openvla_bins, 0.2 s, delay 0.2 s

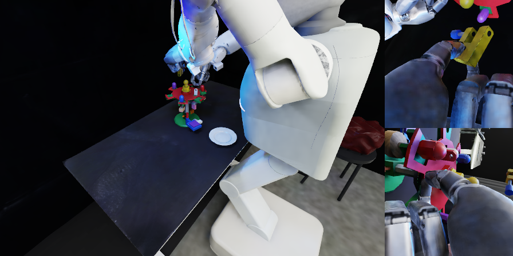R 31 -243 999, -4 95 -32, 57 -24 -79, 0, tips -39 -91 193, -39 -95 193, -26 -75 100, -5 -78 93, 13 -85 83. L -56 -283 822, 6 26 96, -99 -13 10, 12, tips -40 85 192, -40 105 193, -25 77 99, -4 79 94, 15 84 84. Camera 622, 0 -79 -62

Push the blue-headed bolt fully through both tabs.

128 128 128 128 128 128 0 128 128 128 128 128 128 128 128 128 128 128 128 128 128 128 128 128 128 128 128 128 0 128 128 128 128 128 128 128 128 128 128 128 128 128 128 128
